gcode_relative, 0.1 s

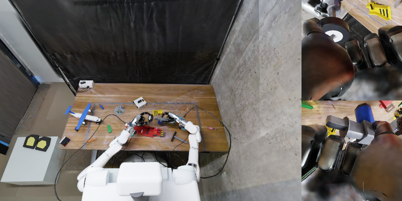R 523 -166 114, -8 83 -55, -100 -6 6, 27, tips -27 -143 238, -27 -181 240, -7 -144 142, 13 -146 138, 32 -150 128. L 509 -51 162, 9 -98 -20, 98 12 -16, 60, tips -39 135 234, -41 209 235, -12 152 144, 5 158 133, 24 162 123. Camera -106 -29 1373, 55 -2 -83, -2 -100 2

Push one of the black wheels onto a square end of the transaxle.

T1 G91 G1 X0.0 Y0.0 Z0.0 A0.0 B0.0 C0.0 S0.0
T2 G91 G1 X-0.4 Y-3.6 Z-2.4 A0.1 B0.5 C0.1 S16.6
